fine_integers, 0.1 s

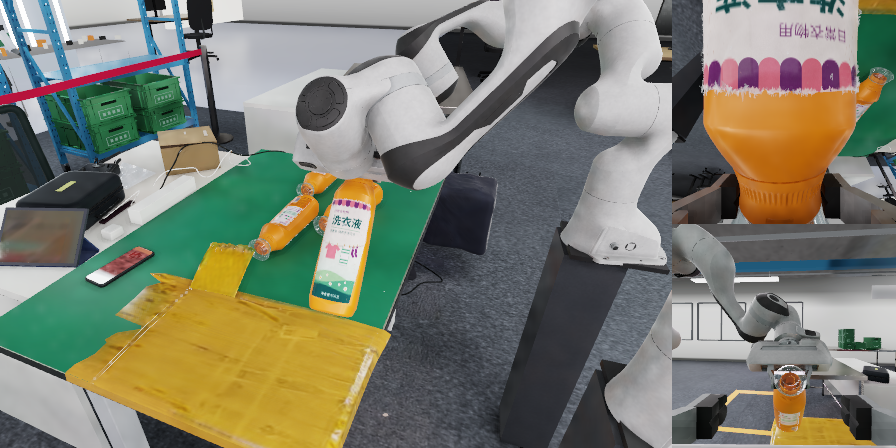R 508 -91 378, 0 100 0, 100 0 0, 78. L 522 85 326, 0 -76 -65, 100 0 1, 49. Camera 350 775 639, 26 -82 -51, -95 -30 0
50795,-9116,37791,-12113,-12146,-12081,7800,52153,8500,32581,17150,16989,-7767,4934

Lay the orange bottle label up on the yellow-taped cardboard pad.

50548,-10047,37889,-12098,-12080,-12023,7797,54274,10930,28696,18398,18075,-6486,877
